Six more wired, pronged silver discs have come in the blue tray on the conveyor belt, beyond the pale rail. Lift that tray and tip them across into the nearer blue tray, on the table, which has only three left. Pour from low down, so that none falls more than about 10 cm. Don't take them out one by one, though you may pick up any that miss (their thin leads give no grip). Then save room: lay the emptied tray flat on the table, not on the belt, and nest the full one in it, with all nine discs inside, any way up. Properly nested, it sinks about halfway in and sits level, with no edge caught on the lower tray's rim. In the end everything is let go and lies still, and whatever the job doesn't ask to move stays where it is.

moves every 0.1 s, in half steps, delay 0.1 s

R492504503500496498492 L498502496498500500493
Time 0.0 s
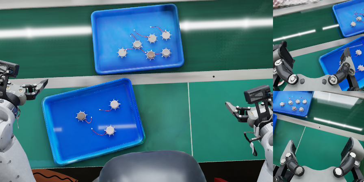C580 R587771301474558577596504529120e584758180 L418768317519560578597499477120e436760202

R484508507502494494493 L498504494496498498493
R465516514505488490489 L493506486494498496489
R449524517505482486493 L491508481492498495493e477496484
R439528520503478484489 L488514473488496493489e467494480
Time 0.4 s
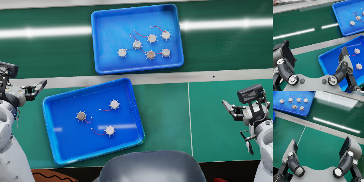C580 R582774303473558576593497536108e584758181 L417769315520562576598495479109e435760201

R434528524505476484493 L488518467484496493492
R434528524505476484490 L486518463482494493489
R436530522505476482493 L484516463483494491493e460488475
R436530524505476482489 L484518463483494491489e446482468
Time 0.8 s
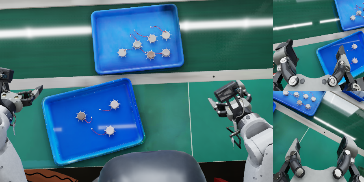C580 R570780307468560574585484550097e584759185 L415772309522569570598486484097e430758198

R434530524505476482493 L483522459480496493493
R434528524505476482489 L485524459481496491489
R434528524505476484493 L482520463483494491493e456480473
R434530524507476484489e530502538 L482520463483494491489e446472466
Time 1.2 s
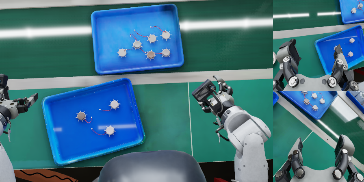C580 R556787313463561570572471563083e588761191 L412776300525576560597476490083e421755193

R436530522507476482493e531500540 L483524459482496493492
R438532522505476480489 L485524459481496491489
R438528524505478480493 L485520461481494491493e460472475
R436528524505476482490 L482518463483494491489e450466471
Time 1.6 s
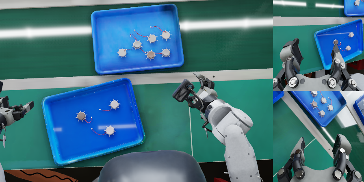C580 R546792317462563567558461571072e590761198 L409779294528580553595469496072e415752189

R434528524505476482493 L483522457482496493492
R438528524505476482489 L483524459481494491489
R436528524507476482492e508498561 L483520461481494491493e461468479
R438528526507476482490e506496563 L482518463483494491489e454458475
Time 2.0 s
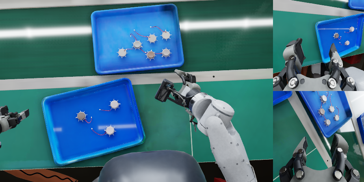C580 R533798321459566563541452577059e590762209 L407782287532584544593462504060e409747186

R438530524505476480493 L483522457480494493493
R438528524505478480490 L485524457481494491489
R434526524505478482493 L485520461483494489493e467464484
R436526524505478484489 L484518465485494491489e459456483
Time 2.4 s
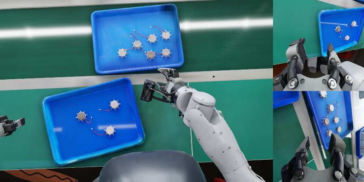C580 R522805325458569559521444580048e589761220 L404786279537586535589456512048e403741182

R444522522505480486492e488490559 L484518465484496495492
R457516517505484488495e495488548 L490514475488498495495
R467512514505488490493 L493510484492498495493e472466492
R475510512503490492494 L495506488494498498493e467458490
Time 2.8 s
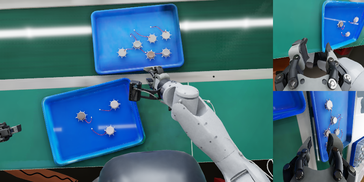C580 R512809329458572556506441580036e586760230 L402788275540587530587454518037e397735180

R473508510502490494500 L493508484492500499495
R479506509502492494500 L495508488494500498500
R482506507502494496500 L497506490e476466496
R486504505 L498504494e470456494
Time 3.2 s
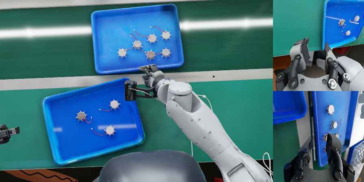C580 R509811330458572555500440580034e584759234 L401789273541587528586453519035e393730179

R488502505500496498493 L497506490494500502493
R488502505500496496493e501492518 L499506490494500500493
R486502505502496496500e503492520 L499504492e480468499
R490504505 L498504494e476460498
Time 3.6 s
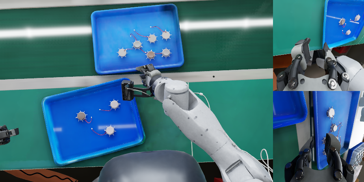C580 R506812331458573554497439579028e584758236 L401789272541587527586453520028e390724179

R496504504500498498500 L497506492
L499504492
R496498500 L498502496
hold
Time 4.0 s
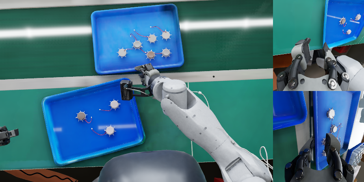C580 R507812331458573554496439579028e583758237 L401790271541588526586454520028e388721179

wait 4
R498506500
R498514502
R500526506502498500500
R499534508
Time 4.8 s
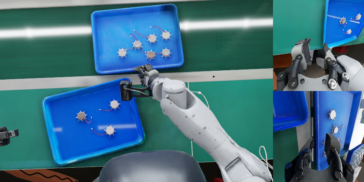C580 R506814332457572554496439579028e583757238 L401790271541588525586454520028e388721179

R501534510
R499526514
R499516514
R499510510
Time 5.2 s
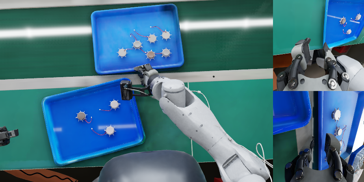C580 R506820334457573554495439579028e581757240 L401790271541588525586454520028e388721179

R499508508500500498489
R499508508500500498489
R500506506502500500476
R500502504502502500481
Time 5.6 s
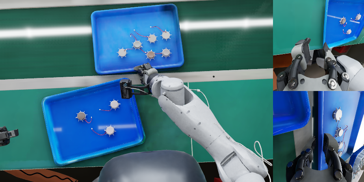C580 R505821335457572554495439579011e580757241 L401790271541588525586454520028e388721179

R502504500500500500490
R502504500500500500490
R502488498500500500490
R504472498
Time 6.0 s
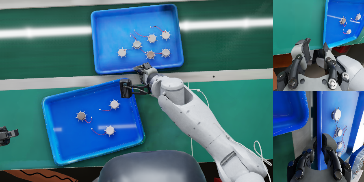C580 R505820334457573553495439579011e581757240 L401790271541588525586454520028e388721179

R502446502
R504430506
R501434508
R504448506
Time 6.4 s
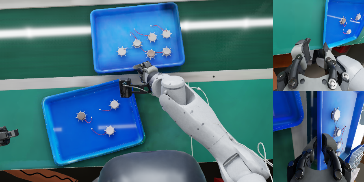C580 R505809334457573553494439579011e582756240 L401790271541588525586454520028e388721179

R504472504
R502486504
R504496504
R504496504
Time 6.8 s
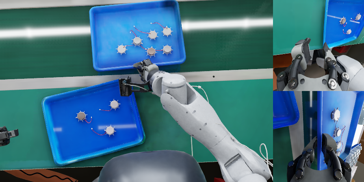C580 R505807334457573554495439579011e583756240 L401790271541588525586454520028e388721179

R504496504
R504496504
R504496504
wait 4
R498494498500496496490
R496490494502492494490
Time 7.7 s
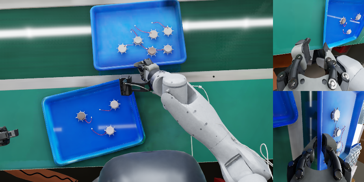C580 R506807334457573553494439579011e583756240 L401790271541588525586454520028e388721179

R495478492507482488490
R495470488509472483490
R495462488511468479490e537466541
R495460488514468477490e541458547
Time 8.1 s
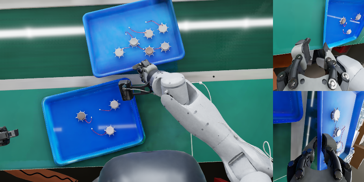C580 R504802332456575550475437573011e587753244 L401790271541588525586454520028e388721179

R497460488514468477490
R497460490514468477490
R498466494513466479490
R500470498511464483490e536432555
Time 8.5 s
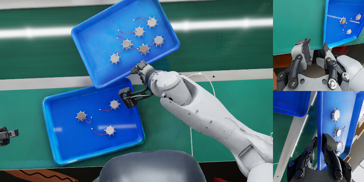C580 R502794328455578544447437557011e594743253 L401790271541588525586454520028e388721179

R506476504511464483490e536420559
R511478515513464483490
R507482516515464487490
R503484514513464489490
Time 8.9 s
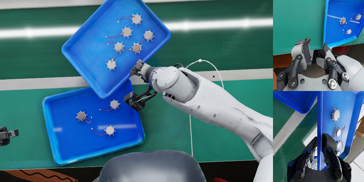C580 R502791328451578538431438539011e598732261 L401790271541588525586454520028e388721179

R497486512513464487490e503434538
R493486514515466489490e497436538
R489486515517464489490
R483486517517464491490
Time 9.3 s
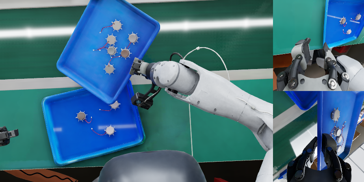C580 R500789329447579531420441514011e598721267 L401790271541588525586454520028e388721179

R477486519516464493490
R477488521516464495490
R473490518516464495490
R473490516516464495490
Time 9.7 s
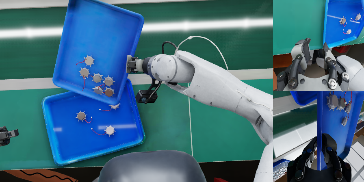C580 R494787331441577524419444482011e593715272 L401790271541588525586454520028e388721179

R469490510518466497490
R469490508518468497490
R476486496524474498490
R481480489530480500490
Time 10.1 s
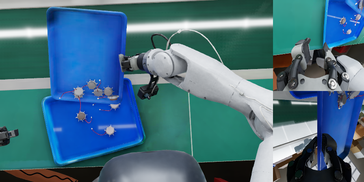C580 R489785332438575522424449460011e591712274 L401790271541588525586454520028e388721179

R488474475534484502490
R496472472538488503490
R500472466538490504490
R502474464538492504490
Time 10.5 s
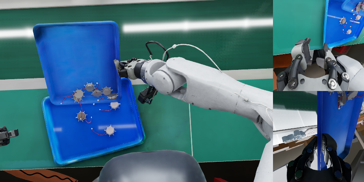C580 R486778325433565536431462439011e596709272 L401790271541588525586454520028e388721179

R504478462536494504490e526472494
R505480460536494506490e518468499
R507484460536494504490
R508486462534496504490
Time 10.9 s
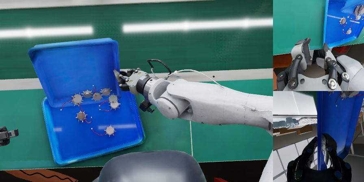C580 R487774317429551548435477428011e601707271 L401790271541588525586454520028e388721179

R507490460532496504490
R509494460530494504490e498480506
R508496464528494506490e485468513
R506494472528494504490
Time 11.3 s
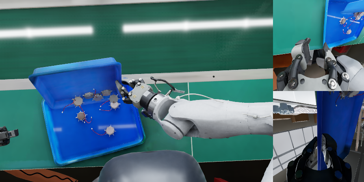C580 R488772310425537555438490423011e601705271 L401790271541588525586454520028e388721179

R503496478520494503490
R503498482516494503490
R503498486516496503490e479484513
R501498488514496501490
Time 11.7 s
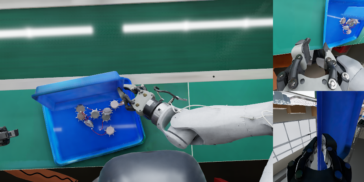C580 R489772307423530556440496420011e599703272 L401790271541588525586454520028e388721179

R501500488512496501490
R503498492512498503490
R503500490510498503490e473486512
R503502488510498501490e467482516
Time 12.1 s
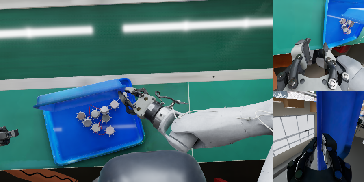C580 R490771304422524557441501419011e596701274 L401790271541588525586454520028e388721179

R500500494510498499490
hold
hold
hold
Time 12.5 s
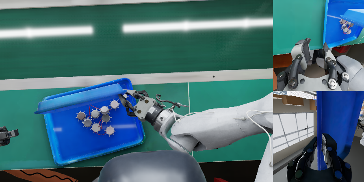C580 R489771304421523557442503419011e594700275 L401790271541588525586454520028e388721179

hold
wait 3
R508496499496502504490
R518494499492506505490
R538490503483514511490e520484493
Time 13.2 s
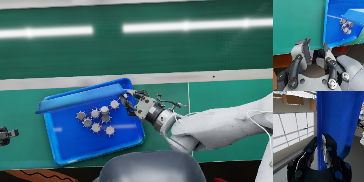C580 R491771303422523558441501420011e595700275 L401790271541588525586454520028e388721179

R552486503477518517490e527478490
R558486500475520518490
R562488500473522518490
R562492498473524520490
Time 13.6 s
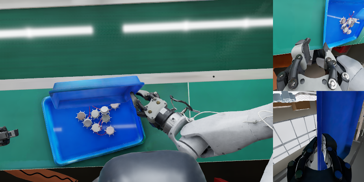C580 R503769303428525565431477432011e603698271 L401790271541588525586454520028e388721179

R562494498473524520490e548494471
R559502492471522520490e544498471
R557506490473522518490
R555510488473524520490
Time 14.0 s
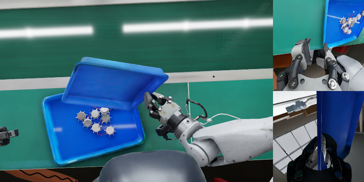C580 R513769302434528570426458447011e612698265 L401790271541588525586454520028e388721179

R553516483471524520490
R551520479471524520490
R552520477473524520490
R550524473471522520490
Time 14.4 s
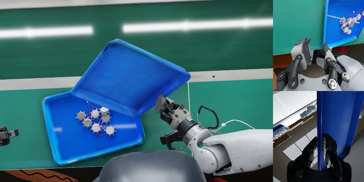C580 R523773298441533574427439469011e620701258 L401790271541588525586454520028e388721179

R548528471471522520490
R548530467471522520490
R547532463471524520490
R545534461471524518490
